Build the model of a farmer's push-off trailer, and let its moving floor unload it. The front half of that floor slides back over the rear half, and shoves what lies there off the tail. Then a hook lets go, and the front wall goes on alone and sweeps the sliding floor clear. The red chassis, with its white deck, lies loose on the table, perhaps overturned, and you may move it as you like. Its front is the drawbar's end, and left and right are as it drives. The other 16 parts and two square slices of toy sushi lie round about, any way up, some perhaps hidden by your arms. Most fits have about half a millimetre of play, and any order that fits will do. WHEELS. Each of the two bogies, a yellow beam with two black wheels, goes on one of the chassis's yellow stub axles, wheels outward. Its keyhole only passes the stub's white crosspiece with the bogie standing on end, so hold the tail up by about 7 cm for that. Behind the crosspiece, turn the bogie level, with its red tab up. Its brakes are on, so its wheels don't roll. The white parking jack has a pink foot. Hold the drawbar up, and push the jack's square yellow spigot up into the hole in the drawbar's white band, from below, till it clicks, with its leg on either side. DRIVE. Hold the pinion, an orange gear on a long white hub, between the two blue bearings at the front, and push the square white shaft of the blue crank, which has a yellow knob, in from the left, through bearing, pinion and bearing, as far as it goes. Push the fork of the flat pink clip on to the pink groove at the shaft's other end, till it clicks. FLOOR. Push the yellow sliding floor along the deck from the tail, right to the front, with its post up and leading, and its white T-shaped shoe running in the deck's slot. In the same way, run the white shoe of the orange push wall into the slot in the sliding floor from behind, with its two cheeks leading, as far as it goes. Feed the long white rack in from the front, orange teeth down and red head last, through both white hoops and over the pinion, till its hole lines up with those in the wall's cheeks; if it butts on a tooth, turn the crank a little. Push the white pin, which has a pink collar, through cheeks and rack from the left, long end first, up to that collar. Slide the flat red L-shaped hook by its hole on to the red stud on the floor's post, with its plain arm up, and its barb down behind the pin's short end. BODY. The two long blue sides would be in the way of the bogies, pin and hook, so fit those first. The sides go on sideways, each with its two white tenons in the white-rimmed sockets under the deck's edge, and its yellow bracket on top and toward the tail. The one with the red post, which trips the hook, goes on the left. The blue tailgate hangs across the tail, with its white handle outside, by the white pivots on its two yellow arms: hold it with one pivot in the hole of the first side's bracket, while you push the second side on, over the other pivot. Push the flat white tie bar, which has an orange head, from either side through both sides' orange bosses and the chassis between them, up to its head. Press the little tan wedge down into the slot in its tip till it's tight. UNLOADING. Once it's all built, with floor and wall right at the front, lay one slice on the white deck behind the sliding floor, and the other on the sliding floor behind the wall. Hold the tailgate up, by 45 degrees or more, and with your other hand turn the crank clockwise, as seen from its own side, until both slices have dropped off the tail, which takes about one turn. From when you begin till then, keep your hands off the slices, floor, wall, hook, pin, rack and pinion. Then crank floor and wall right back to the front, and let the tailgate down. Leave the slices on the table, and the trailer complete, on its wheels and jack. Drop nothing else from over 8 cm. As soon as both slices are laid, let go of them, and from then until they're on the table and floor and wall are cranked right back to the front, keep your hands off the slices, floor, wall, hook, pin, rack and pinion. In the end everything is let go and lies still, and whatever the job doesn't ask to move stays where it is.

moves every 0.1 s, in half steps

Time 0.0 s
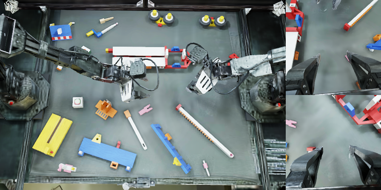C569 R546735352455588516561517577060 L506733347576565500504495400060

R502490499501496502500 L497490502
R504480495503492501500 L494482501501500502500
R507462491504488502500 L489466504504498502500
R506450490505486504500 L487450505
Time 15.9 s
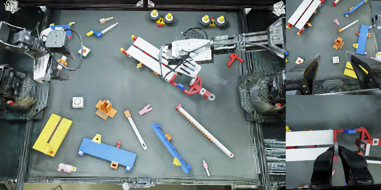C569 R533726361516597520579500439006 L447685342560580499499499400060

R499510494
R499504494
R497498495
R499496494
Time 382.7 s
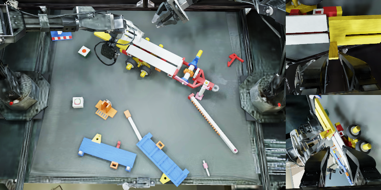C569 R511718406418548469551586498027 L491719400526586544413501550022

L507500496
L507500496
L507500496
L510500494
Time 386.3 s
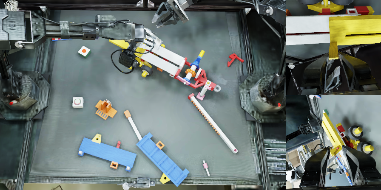C569 R511718406418548469551586498027 L506719393525586544413500549022

L506498490
L503498493
hold
L498500504
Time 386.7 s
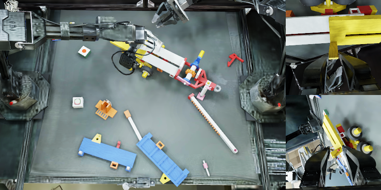C569 R511718406418548469551586498027 L507719391526586544413500550022

L497498502
L498496504
L498500504
hold
L497500502
hold
hold
L498498504
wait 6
L503498498499498498490
L508498498497496499490
L524498486
L539500479
L551500472
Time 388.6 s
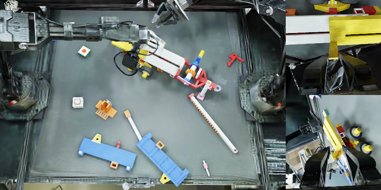C569 R511718406418548469551586498027 L509719390524587543412500548022

L553498471
L554498470
L553498471
L554498470
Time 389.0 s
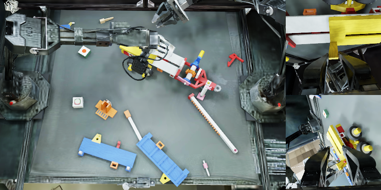C569 R511718406418548469551586498027 L517719385524587543412500548022

L553498471
L553498471
L551498472
L551498472
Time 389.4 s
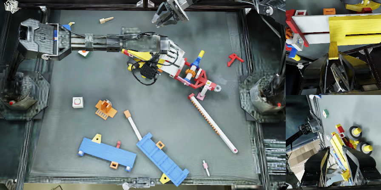C569 R511718406418548469551586498027 L525719381524587543412500548022

L551496472
L547498477
L542496480
L535496481
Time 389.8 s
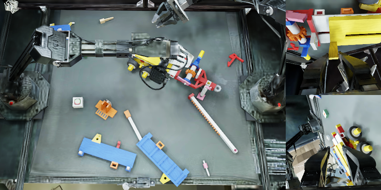C569 R511718406418548469551586498027 L532719377524587543412501548022

L530494487
L525498487
L523498491
L523496491
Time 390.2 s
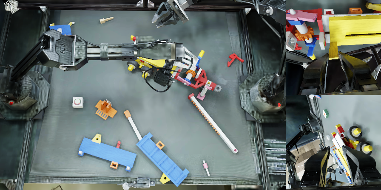C569 R511718406418548469551586498027 L535719375524587543412501548022

L516496492
L515496494
L518498491
L515496494
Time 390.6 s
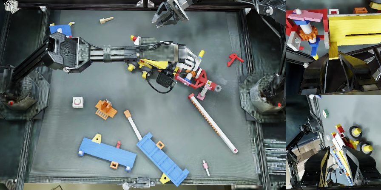C569 R511718406418548469551586498027 L537719374524587543412501548022

L510498497
L507496500
L507496500
L506494499
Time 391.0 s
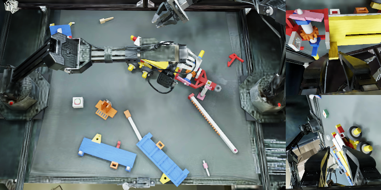C569 R511718406418548469551586498027 L538719374524587543412501548022

L506496499
L506496499
L504496500
L502496499
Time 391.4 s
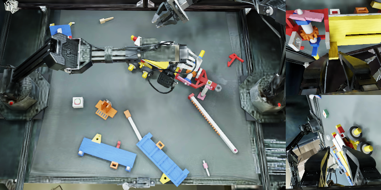C569 R511718406418548469551586498027 L538719374524587543412501548022

L503496498
L502498499
hold
L501498497
L500500500
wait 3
L499500498500500500514
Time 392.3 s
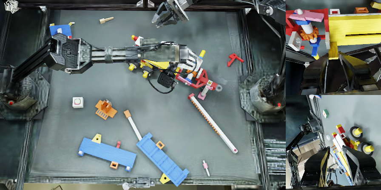C569 R511718406418548469551586498027 L538719374525587543413501549022

L500500500500500500510
L500498500500500500508
hold
L496502505
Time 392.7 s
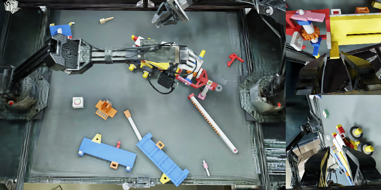C569 R511718406418548469551586498027 L539718373526586543413501549032

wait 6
L496490498
L494482490
L491468485
L489456478
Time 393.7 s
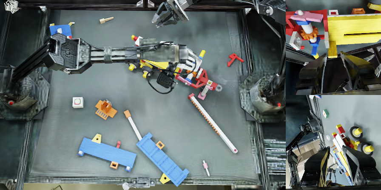C569 R511718406418548469551586498027 L537716373524587543412500548032

L476454472494492494500
L461458470488482491500
L448466471481474488500
L440476473478470487500
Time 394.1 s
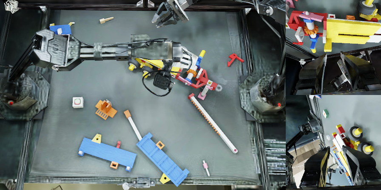C569 R511718406418548469551586498027 L530709368524589540407508537032

L437482477476468487500
L437486477476468487500
L437486477476468487500
L437488477474466488500
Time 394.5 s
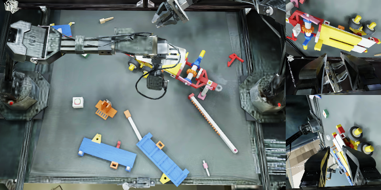C569 R511718406418548469551586498027 L519705364525592532403521515032

L438490479475466489500
L438490481477466488500
L437492484476466487500
L438490486476466487500
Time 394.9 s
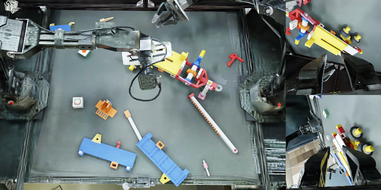C569 R511718406418548469551586498027 L510702361526593525404529494032

L438492486474464488500
L438494486475464489500
L439496483475466489500
L439496483475466489500
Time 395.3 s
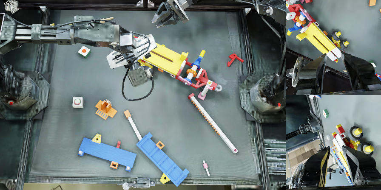C569 R511718406418548469551586498027 L498698357530594516412534466032

R496492493499500498517 L440496485474464488500
R492486486497502495517 L440500485474464488500
R485474474497504490510 L440498482474464488500
R477466462496504489500 L440498482473466490500
